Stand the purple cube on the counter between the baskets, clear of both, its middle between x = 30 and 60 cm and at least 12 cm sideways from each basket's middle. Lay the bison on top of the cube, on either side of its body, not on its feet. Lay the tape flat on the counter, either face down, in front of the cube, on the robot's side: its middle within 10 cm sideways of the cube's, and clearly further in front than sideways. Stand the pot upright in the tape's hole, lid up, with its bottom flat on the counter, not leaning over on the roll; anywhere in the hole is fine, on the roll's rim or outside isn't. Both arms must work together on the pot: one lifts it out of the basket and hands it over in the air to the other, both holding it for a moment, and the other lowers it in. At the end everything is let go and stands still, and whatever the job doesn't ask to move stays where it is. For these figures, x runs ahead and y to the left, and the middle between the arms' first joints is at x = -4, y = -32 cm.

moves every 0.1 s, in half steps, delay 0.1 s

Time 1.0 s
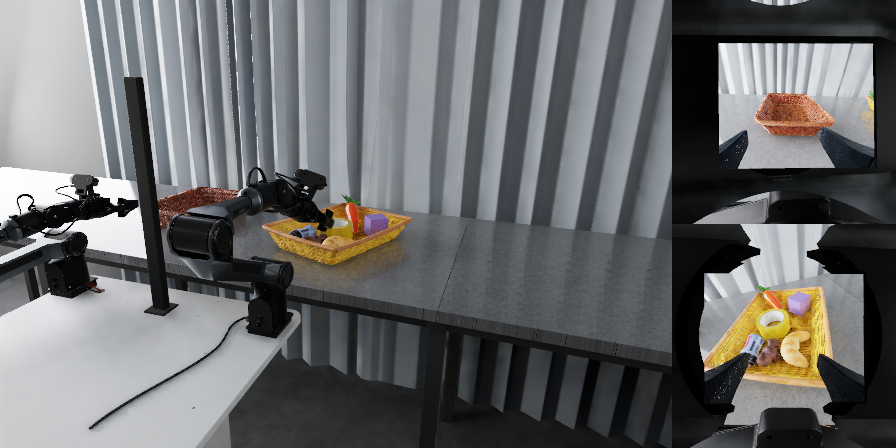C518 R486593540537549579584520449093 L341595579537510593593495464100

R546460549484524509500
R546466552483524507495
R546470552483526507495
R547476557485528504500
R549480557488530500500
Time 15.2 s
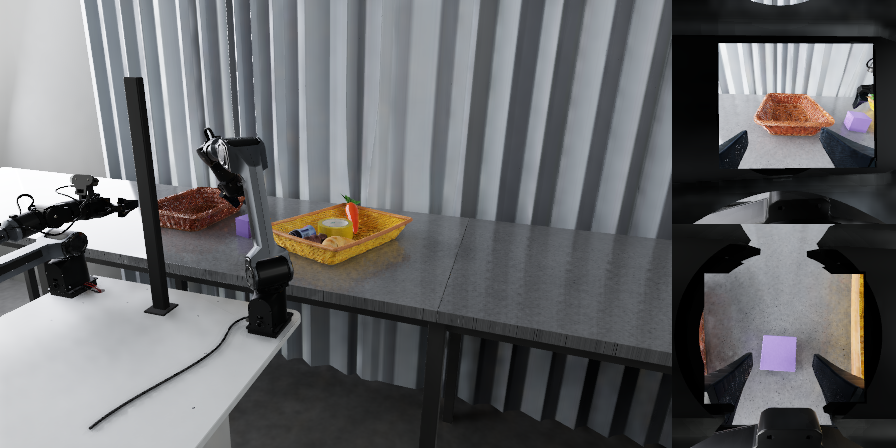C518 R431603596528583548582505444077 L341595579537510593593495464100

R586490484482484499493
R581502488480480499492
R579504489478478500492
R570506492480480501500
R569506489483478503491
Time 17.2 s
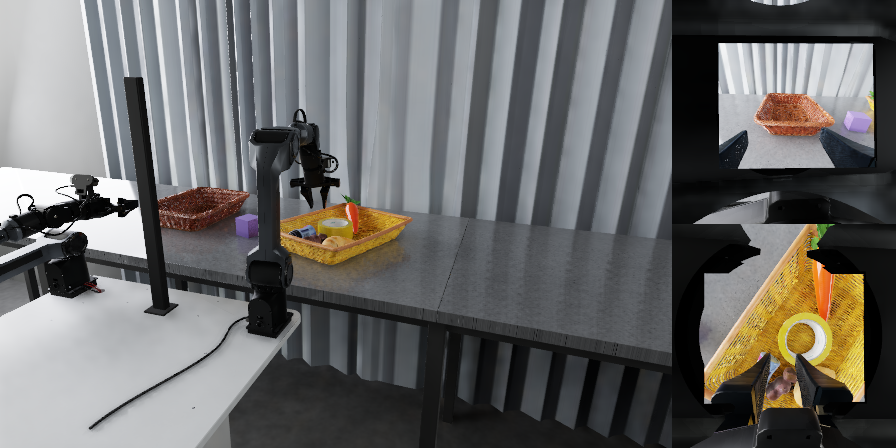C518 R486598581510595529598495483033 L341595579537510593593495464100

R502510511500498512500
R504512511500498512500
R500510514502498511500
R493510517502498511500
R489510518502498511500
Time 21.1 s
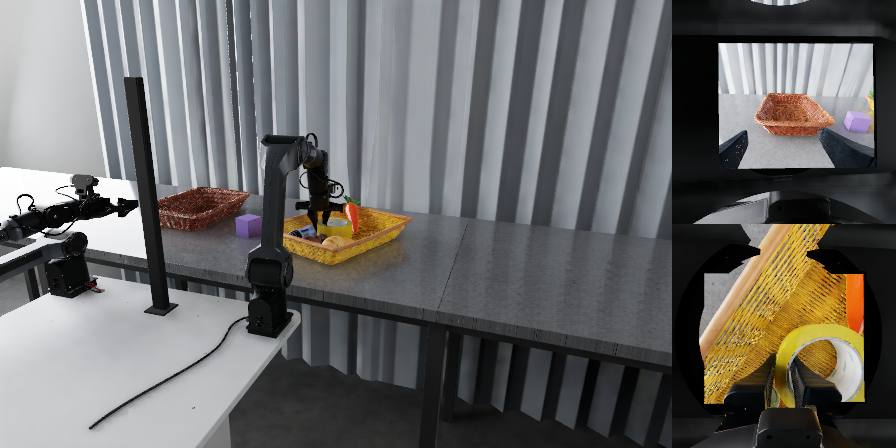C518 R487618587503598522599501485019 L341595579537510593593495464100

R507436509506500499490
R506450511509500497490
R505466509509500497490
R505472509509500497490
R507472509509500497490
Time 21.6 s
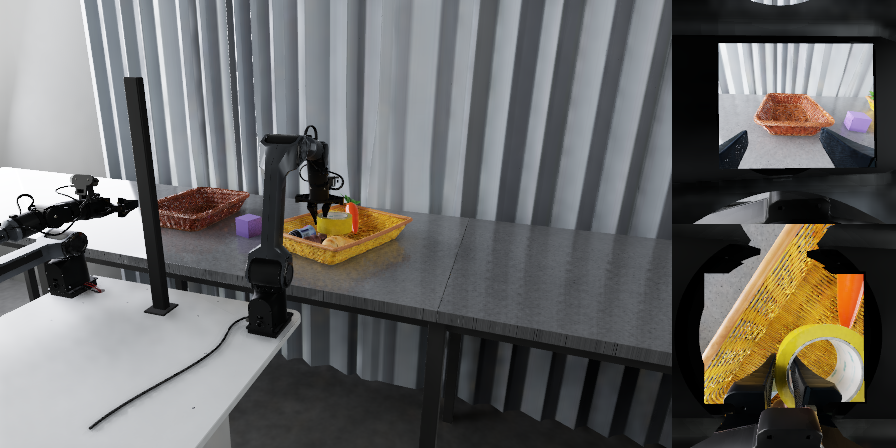C518 R487613587502598520599501485019 L341595579537510593593495464100

R507474509509500497490
R505476509506500499490
R503484507
R501492504
hold
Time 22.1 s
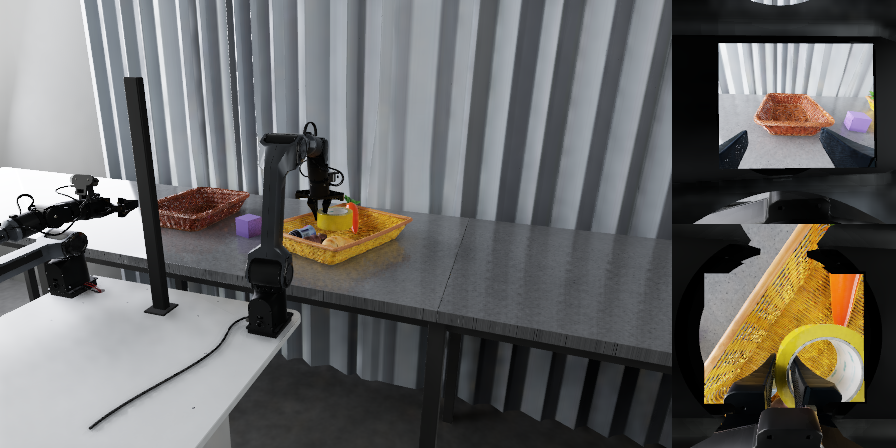C518 R487610588503597523599500485019 L341595579537510593593495464100

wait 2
R476464498508500499490
R450426496517500497490
R417412496521502497490
R399420497520502499490
R400452501512502500490
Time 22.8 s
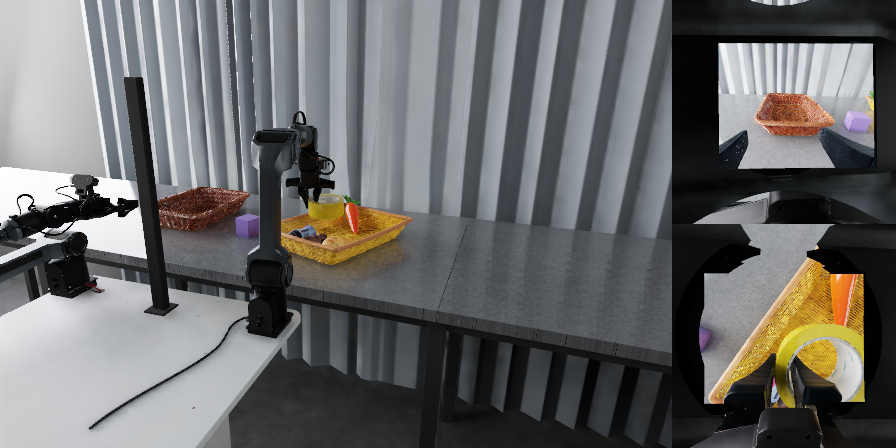C518 R478598588504595532599501485019 L341595579537510593593495464100

R410474505508502501490
R419488509
R422496507504502501490
R420500505
R420504503502500500490
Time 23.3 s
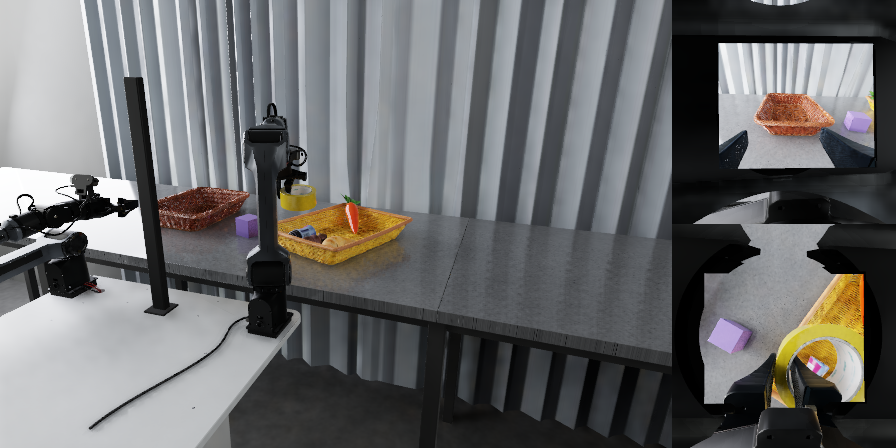C518 R458593587502593536599504484019 L341595579537510593593495464100

R421506499
R421506497502502500490
R422508495
R422510491502502500490
R423512489
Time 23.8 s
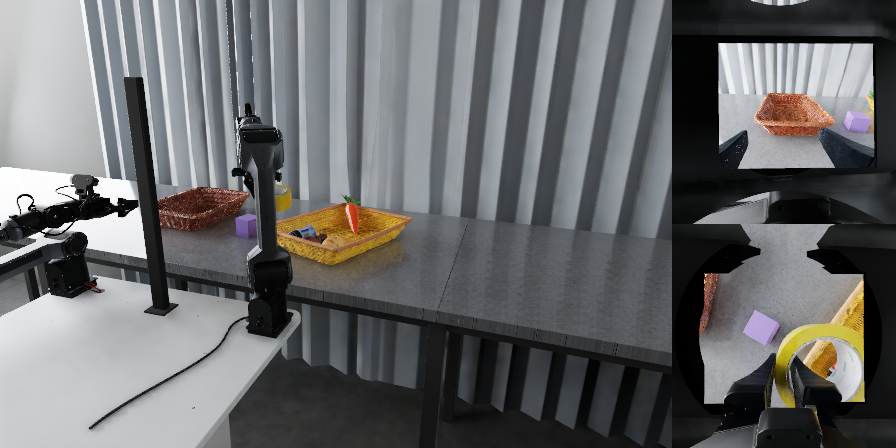C518 R439592585499593537598507484019 L341595579537510593593495464100

R423514487502500498490
R426518483
R426520479500502498490
R429524478
R433536478
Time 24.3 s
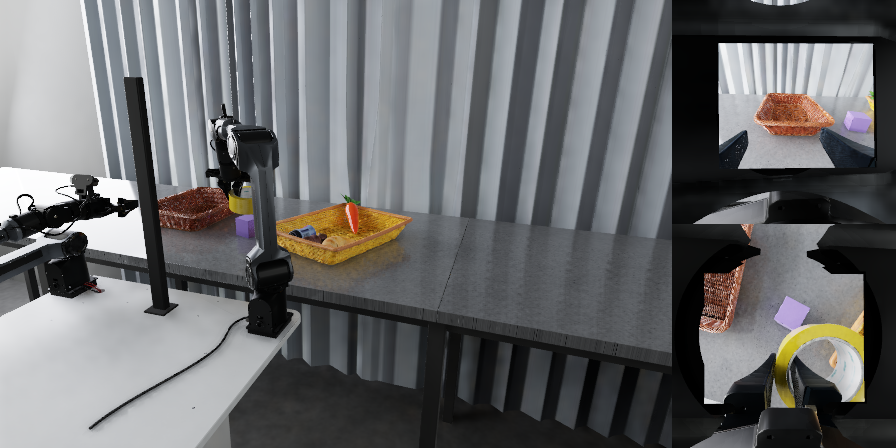C518 R421593579496592538598511484019 L341595579537510593593495464100

R436548481495500493490
R446552485495500491490
R459570491490500488490
R468582497488500486490
R479592503487500484490
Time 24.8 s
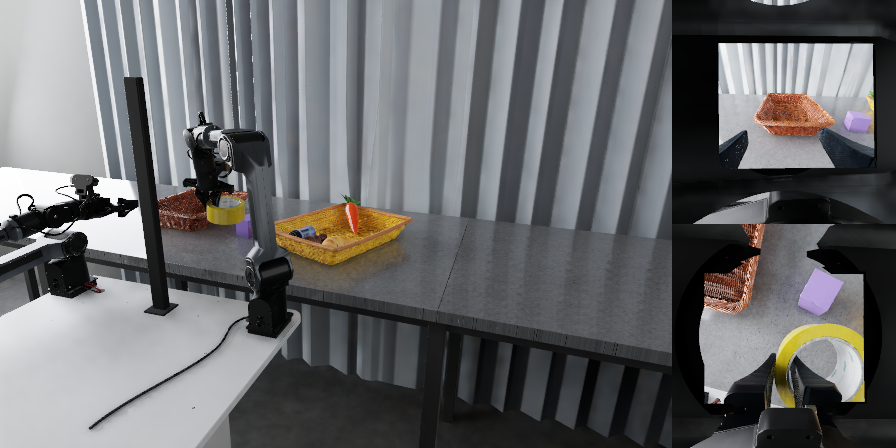C518 R408600573497594534598509483019 L341595579537510593593495464100

R485588504487500484490
R493574505489498484490
R501564504492498486490
R503554505496498489490
R505546505497498491490
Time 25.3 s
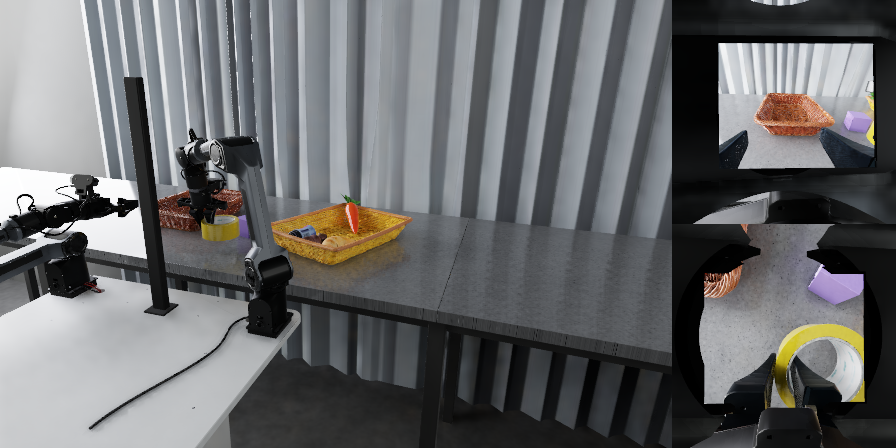C518 R404613572503597526599502483019 L341595579537510593593495464100

R508542501497498491490
R510540502498500489490
R512536500499500492490
R514536500499498492490
R514536502500498490490
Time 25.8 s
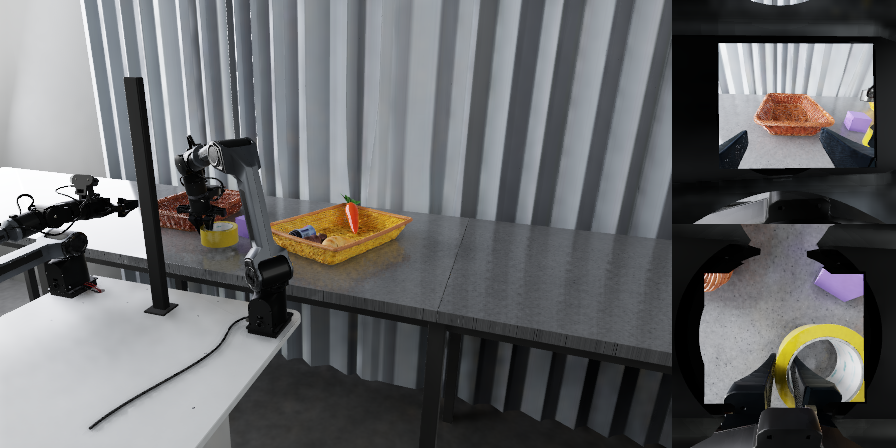C518 R403618572503597525598502483019 L341595579537510593593495464100

R514534502500498490490
R514528502500498490490
R516522501499498492490
R516518501499498492490
R516518503500498490490
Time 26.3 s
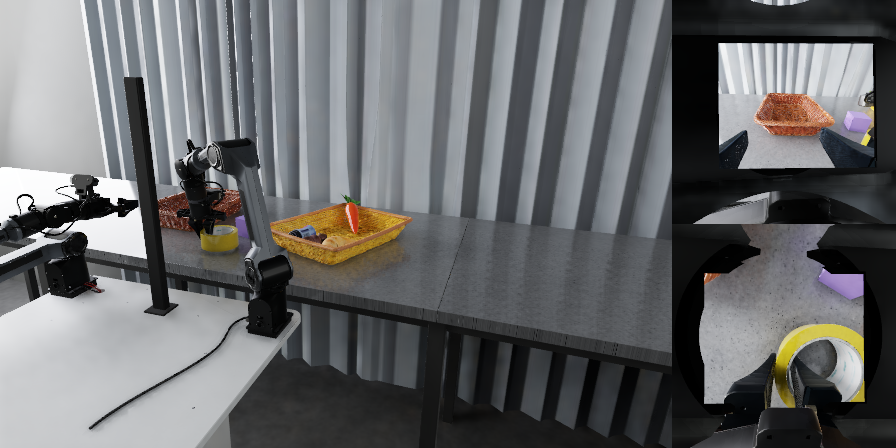C518 R402621572503597525599502483019 L341595579537510593593495464100

R516516503500498490490
R516514503499498492490
R514512500499498492517
R510510500499500494517
R506506501501500496514
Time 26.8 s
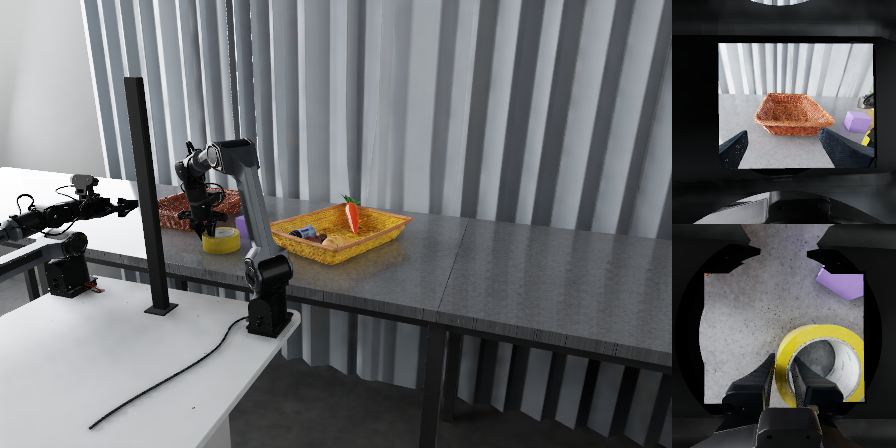C518 R404622573505597525599499484027 L341595579537510593593495464100

R504506499
R503506496
R501506496
R500504498
hold
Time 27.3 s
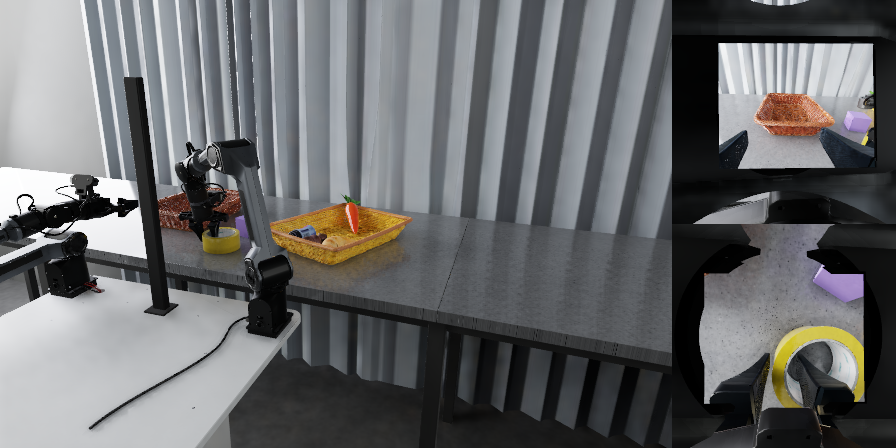C518 R405622573506597525599498484035 L341595579537510593593495464100

hold
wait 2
R499470494502500502500 L513488498499508508500
R500442488505500505500 L523476494497514516500
R501416482509502508500 L532462491496520522500
R519404485512504510500 L538444490498524524500
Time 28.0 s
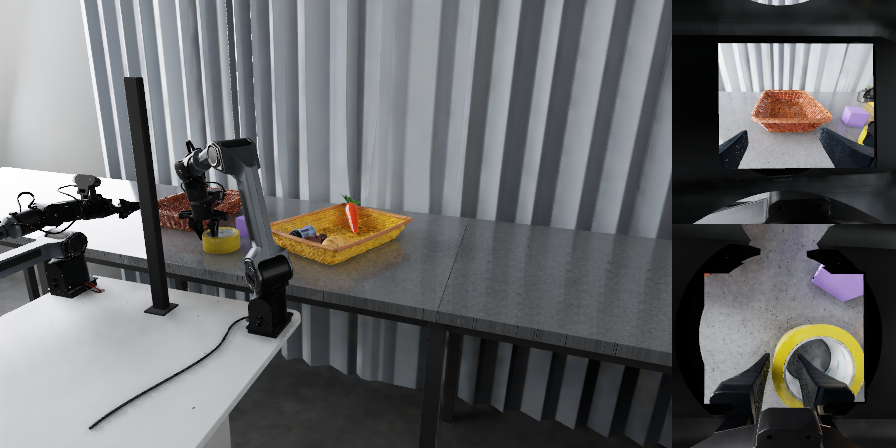C518 R405620572506596526599498484035 L343596578540514591592498460100

R534404492514506511500 L540440491500524524500
R545412496514508511500 L540442491500524522500
R566436503511512506505 L540446491503524521494
R582454508510516504505 L540448491503524517494
R589466511508516501500 L542450489504524515500
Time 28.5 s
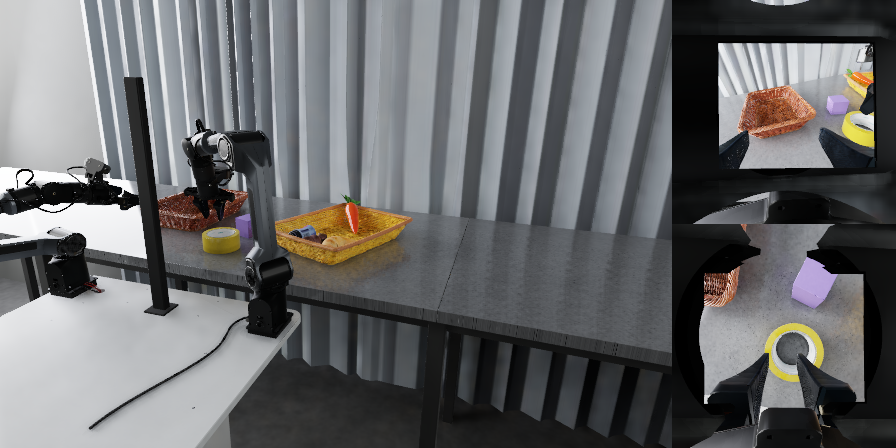C518 R412603570501594534597507479038 L350588577551524582583512445096

R593474516504516499500 L542450489503524517500
R592480518504516499500 L542450489503526519500
R592486518502518498500 L542452489503524521500
R563490513502512498500 L528462493504518513500
R563494509500512498509 L530462491504518513500
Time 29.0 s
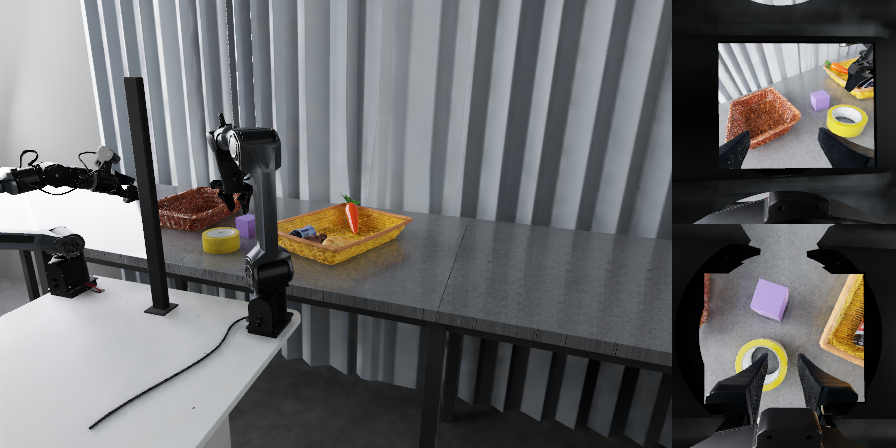C518 R430599573506593536594507466039 L359583575561532573570522432094

R572496504500512498509 L536458490504522513500
R587496501498516498500 L545452485504528515500
R592496497498518498505 L549450484504530515495
R590498495498518498505 L550452480506532513495
R591502491496516497500 L550454480504532513500
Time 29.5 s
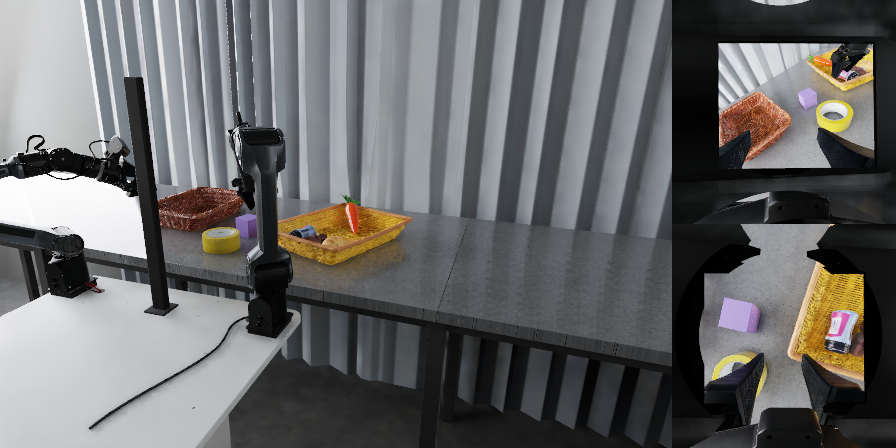C518 R445599573511593534589506455051 L366578573567539563555531422091

R591504491494516497505 L552454479506532513500
R590504493494514499505 L555456475506532513500
R582504494494514499500 L553458475504530511500
R578508495492510501500 L551460472505530509500
R572510496492508501500 L547460472505530509500
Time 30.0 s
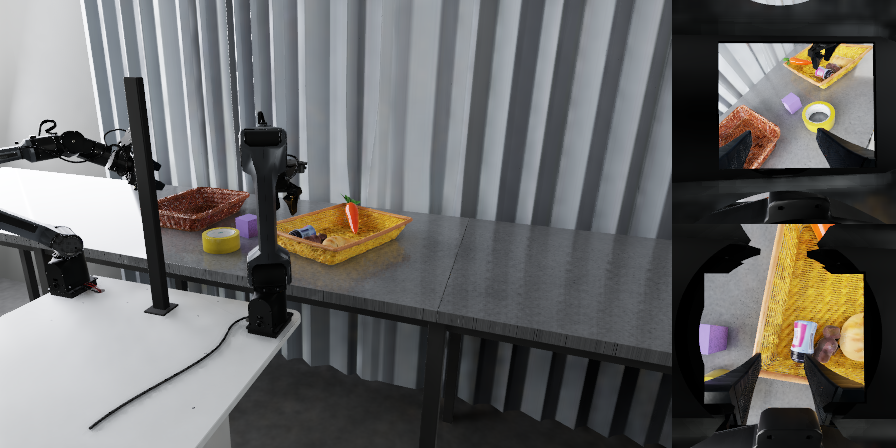C518 R464599571516594530583503444057 L376574570573546550534538414090

R563510497492506501500 L544462471503528507500
R551510501491504503500 L537464472503524505500
R530510503493502503500 L533466471504522503494
R513508506 L531468471502522500494
R503504507 L527468472502520500500
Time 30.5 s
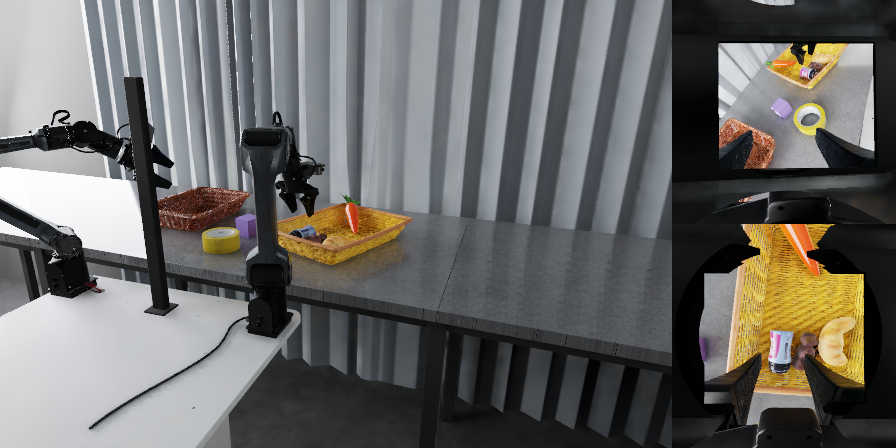C518 R475600569518595525580501440057 L384572567576552539517543411086

R499504508 L523468473500518498500
R499504508 L521468473500516498500
R499502506 L519470473500514498500
L519468473500514498500
L517470474498514498500
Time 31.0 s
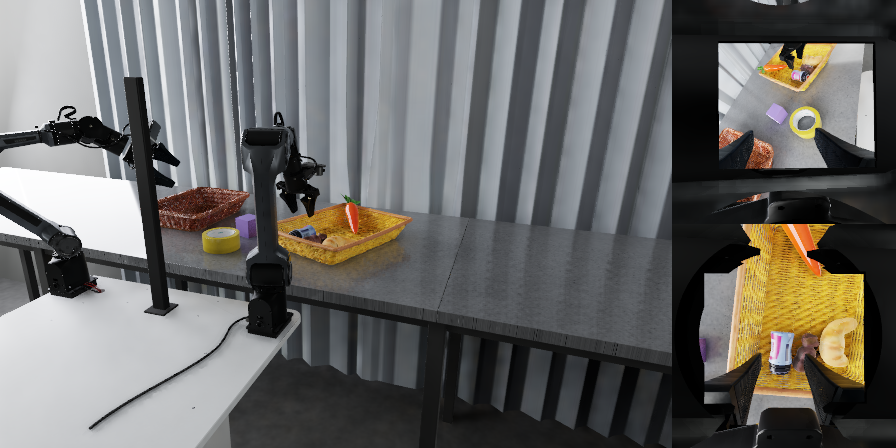C518 R475600570517595525580501440057 L388571565577554533507545411084

L512472480499510496500
L507474481499508496500
L505474483497506493500
L503472480497506493500
L503472480497504493500
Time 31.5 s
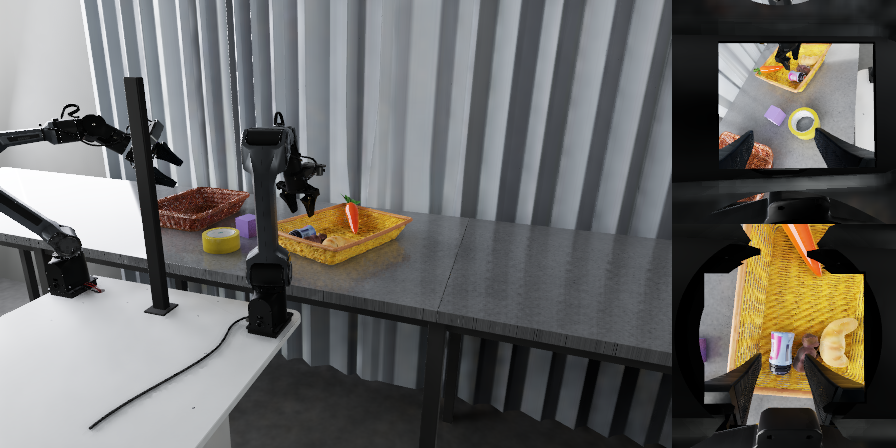C518 R475600570517596524580501441057 L389571564577555531504545411084

L501472482497504493500
L500478486499504494500
L500484490
L499488494
L498492498
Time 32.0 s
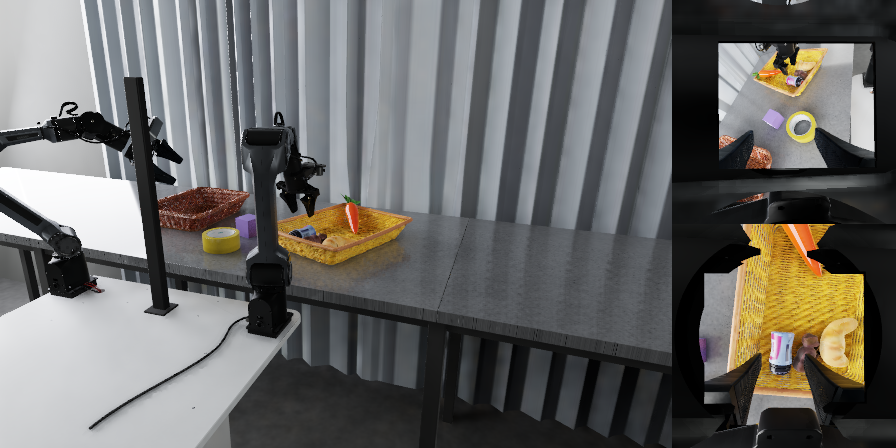C518 R475600570517596524580501441057 L390568562579554529503544410084

L498496498
hold
hold
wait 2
R504528511496502499505
R508556522492504501505
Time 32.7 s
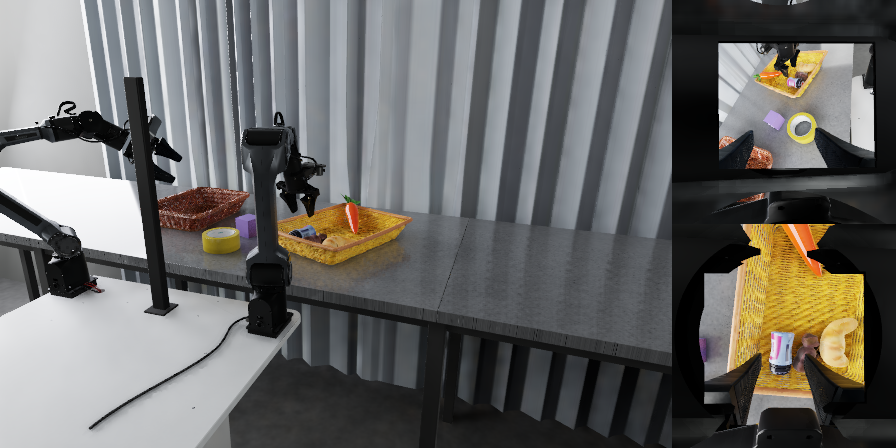C518 R475601570517596524580501440058 L390567562580553529503545411084

R512564526492504501500
R510574522494504501500
R508578514
R505556505
R506544503
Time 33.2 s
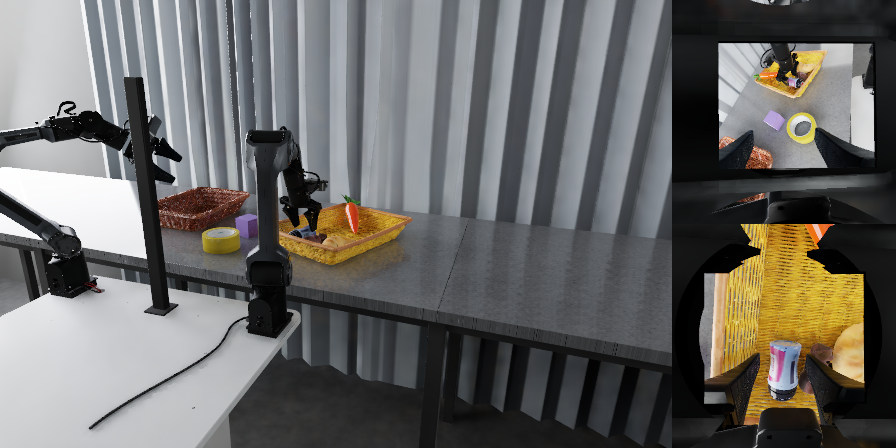C518 R476614574516597518580499440061 L390567562580553529503545411084

R506538501
R504528499
R504518499
R504506499
R505504497
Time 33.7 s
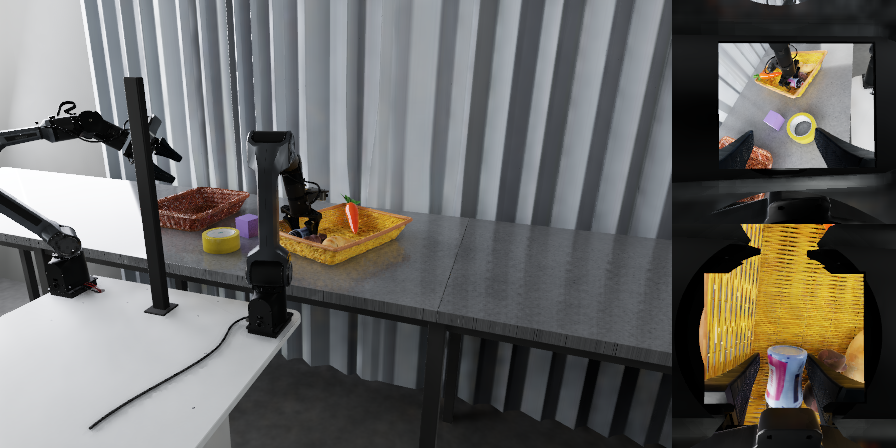C518 R476620575515597519580499439061 L390567562580553529503545411084

R503502496
R503502496
R503500496500502498460
R500500498502500498460
R500498498502500500468
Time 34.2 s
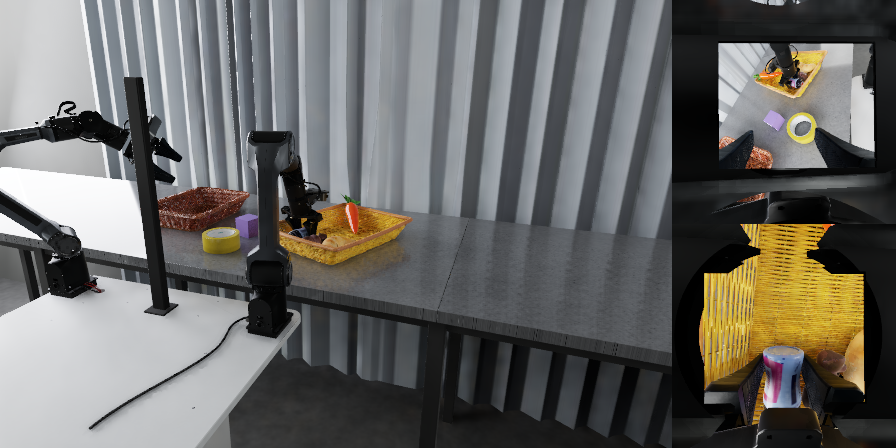C518 R477620574516597518579498439047 L390567562580553529503545411084

R498498498500500500469
R498500500500500500469
R498500500
R500478500
R498460500
R500442500
R498430502
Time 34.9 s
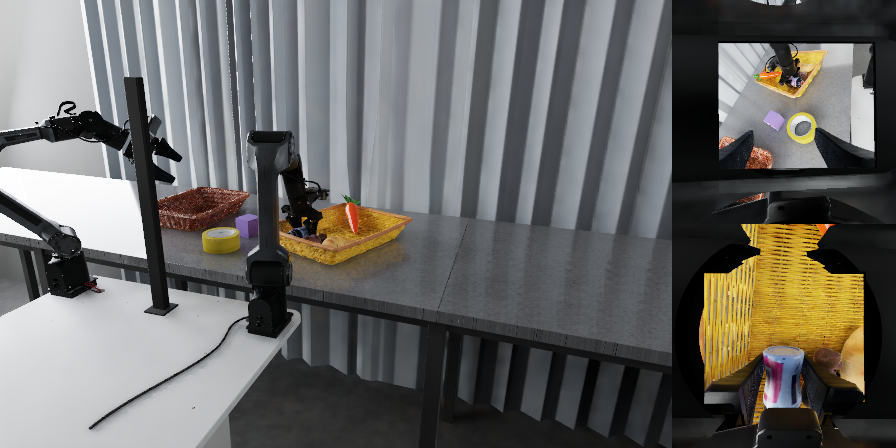C518 R477618574517597518578498438047 L390567562580553529503545411084

R498448502
R496470501
R496484501
R495488503
R495488503
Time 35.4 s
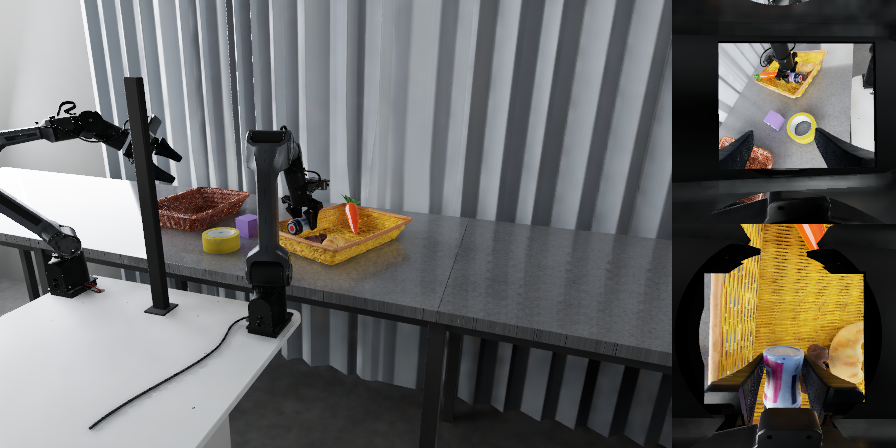C518 R478612574517597518578497438047 L390567562580553529503545411084

R495488503
R496492501
R498494502
R498496502
hold
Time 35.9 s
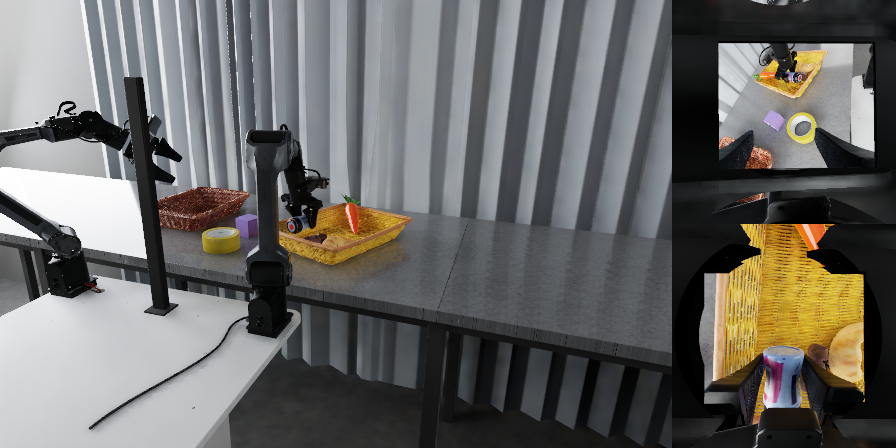C518 R477611574517597519579498438047 L390567562580553529503545411084

hold
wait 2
R475464502510504510490
R449426501521506522490
R427424502523510532490
R415442502518512540490
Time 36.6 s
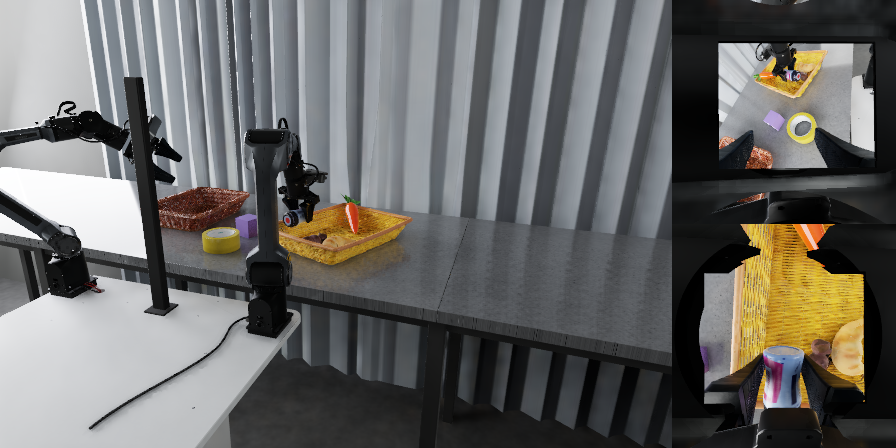C518 R473604575511596525578507437047 L390567562580553529503545411084

R433474503509510532490
R428494504504510535490
R420502505503510539490
R434504505502508533490
R426506506500510536490
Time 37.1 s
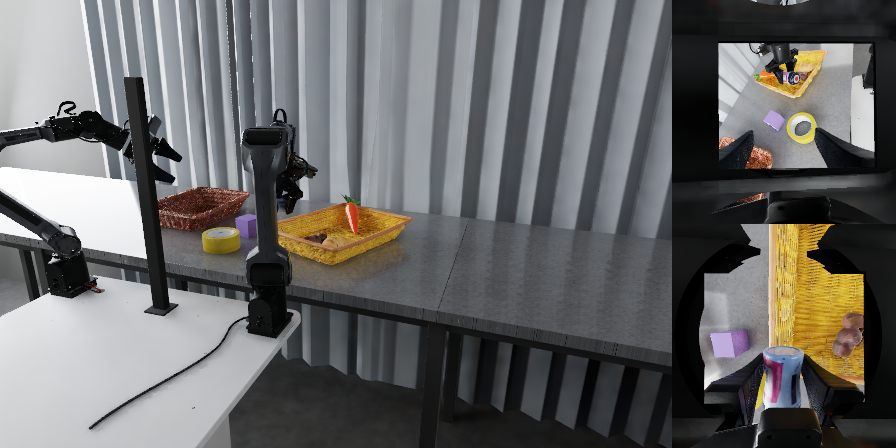C518 R459598574491595530569527433047 L390567562580553529503545411084

R418506506499512542490
R406504506497514550490
R400502505497516554490
R402496505495518554490
R406492506493520554490
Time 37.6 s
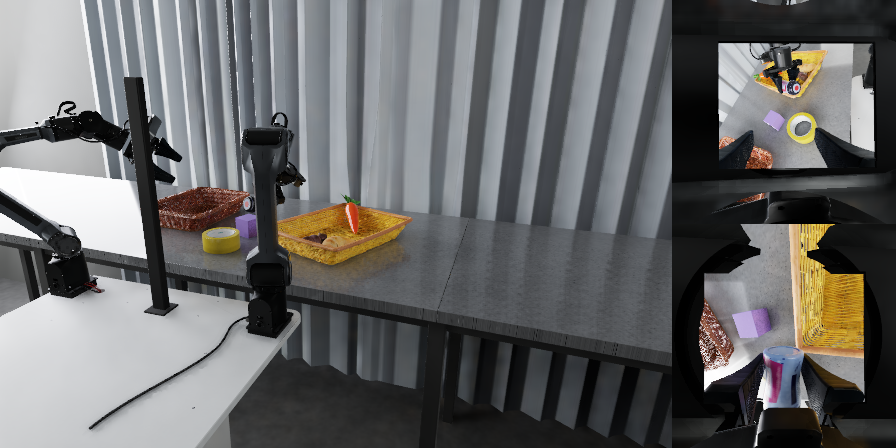C518 R444598574469590530555543429047 L390567562580553529503545411084

R408486506493520556490
R409482509491522555490
R413478509489522555490
R419474510489522555490
R439482510491518543490
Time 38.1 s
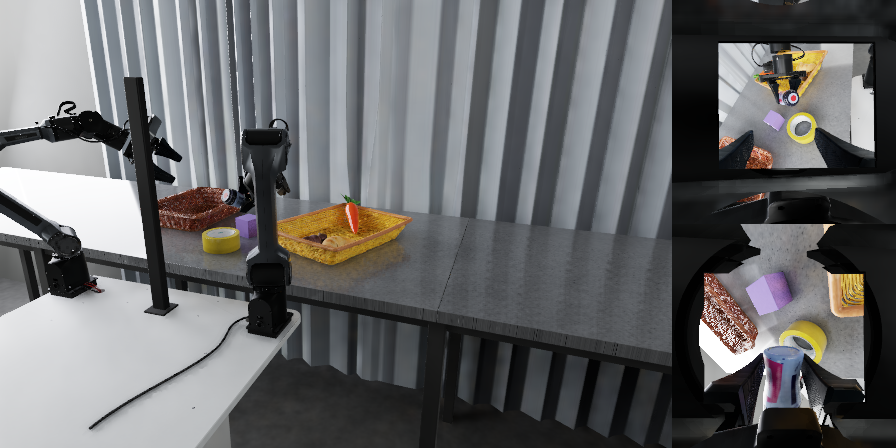C518 R428595574446578531532553421047 L390567562580553529503545411084

R448482509489516539490
R452482510490516537490
R452480510487516538490
R460486509488514532490
R456480511487516538490
